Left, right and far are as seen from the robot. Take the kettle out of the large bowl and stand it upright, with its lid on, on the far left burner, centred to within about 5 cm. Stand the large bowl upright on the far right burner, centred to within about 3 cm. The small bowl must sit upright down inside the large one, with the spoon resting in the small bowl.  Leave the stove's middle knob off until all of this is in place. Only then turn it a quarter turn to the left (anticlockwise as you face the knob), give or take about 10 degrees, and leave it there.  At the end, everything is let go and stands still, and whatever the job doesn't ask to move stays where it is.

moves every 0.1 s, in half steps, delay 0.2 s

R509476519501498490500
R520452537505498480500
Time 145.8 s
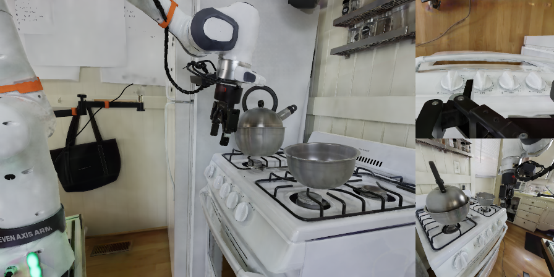C510 R509530395484598510472486595087e410432349

R535416565508496464500
R542386585509496454500
R545366596511496447500
R548356598510496444500
R551356598512496443500
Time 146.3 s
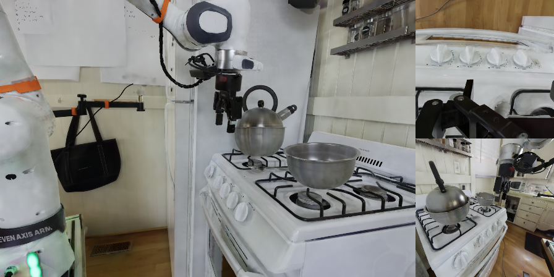C510 R515519405500599514467487593087e407432348

R552358597512496443500
R555362597512496443500
R555364597512496443500
R552374591511496447500
R546384583508498453500
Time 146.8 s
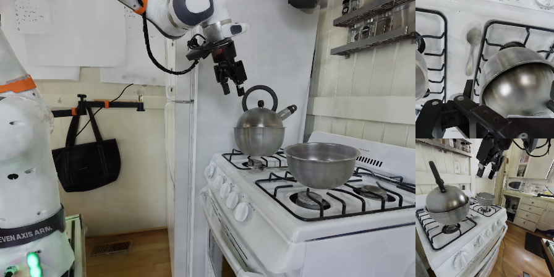C510 R525493426536590524458493591087e400432347

R538408565507498463500
R536426552506500470500
R531456531503502481500
R525476515501502490500
R520488505
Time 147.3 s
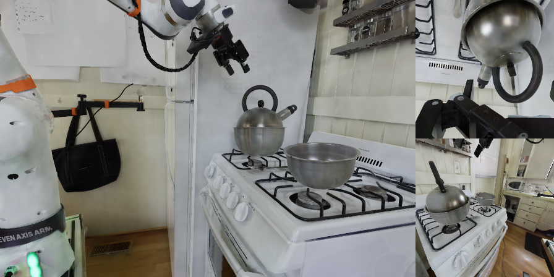C510 R531474440557576531454499589087e399432348

R518492501
R516492501
R514492502
R511494502
R507496501
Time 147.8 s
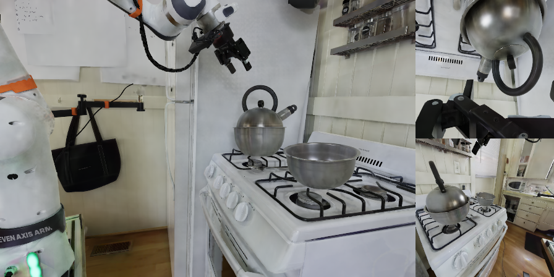C510 R532473441559575531454500589087e400432349

R504498501
hold
hold
hold
hold
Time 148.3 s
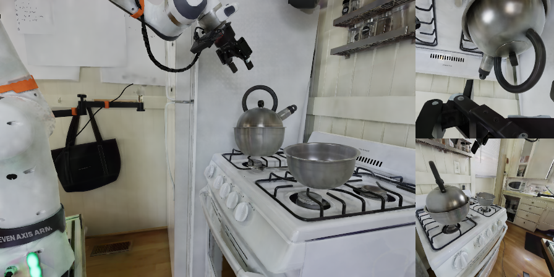C510 R534472441560574530455500589087e401432350

R508504512501510493482
R515506525501518487482
R526514546501528479486
R535520559502536472500
R545522569503542467500
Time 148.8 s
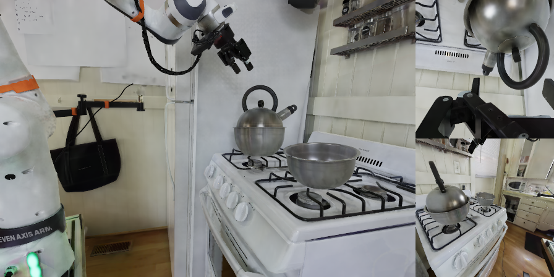C510 R535472443565571526460503592072e402432352

R553520576504546466500
R558518573506546467500
R562514568504544469500
R565514560505538474500
R566520552505532477500
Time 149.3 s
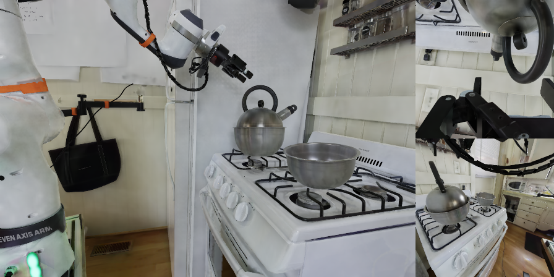C510 R542477455584554505488509599070e411433361

R565530541504524484500
R564538534502518491500
R555538526500512497500
R546532518499506499500
R527520512
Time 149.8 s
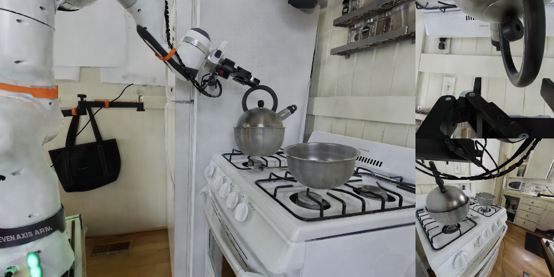C510 R553482462590542492506507600070e428437369

R510510507
R499504504
R493500502
R492500500
R496502499
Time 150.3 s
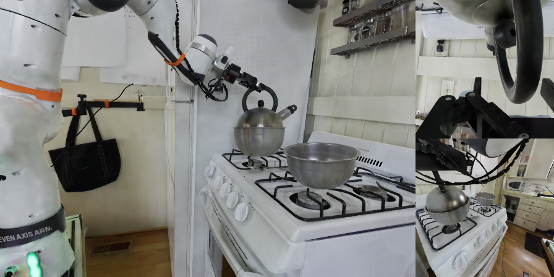C510 R559485464590542491507506600070e435440371

R498502496
R501502496
R501502496
hold
hold
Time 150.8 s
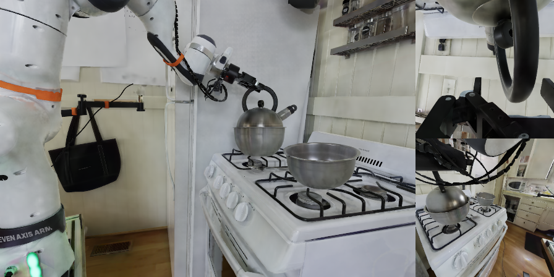C510 R558485464590542490508507599070e435440372

hold
hold
R497502500499500501460
R497502500499500501460
R497502500499500501460
R499502499499500501460
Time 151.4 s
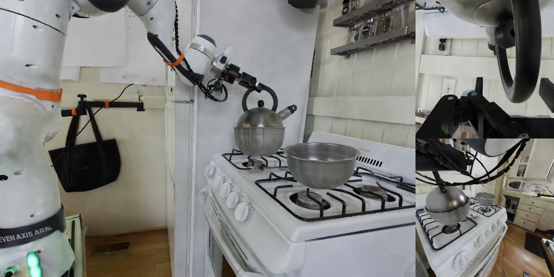C510 R558485464590542490508507599062e435440372

R499502499501500501460
R499500499501502501463
R499502499501502501473
R499502499501502501483
R499502499501502501483
